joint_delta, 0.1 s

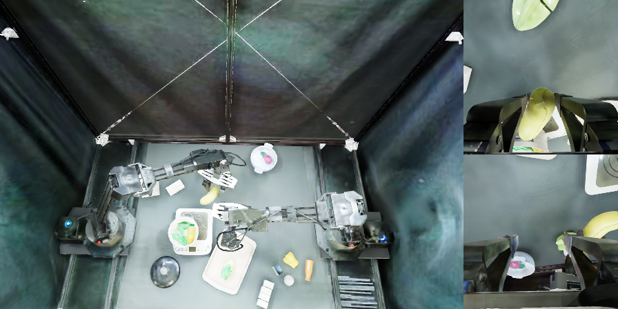R joints 1 18 -10 -19 85 -74, 61 -34 173, 33 -5 -94, 19 98 1, 53. L joints 25 31 -16 -10 86 -41, 147 52 100, -24 11 -97, -40 -91 0, 34. Camera -218 4 1217, 43 -2 -90, 1 -100 3

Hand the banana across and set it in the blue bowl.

R493539448500517487499 L512516485479487406466
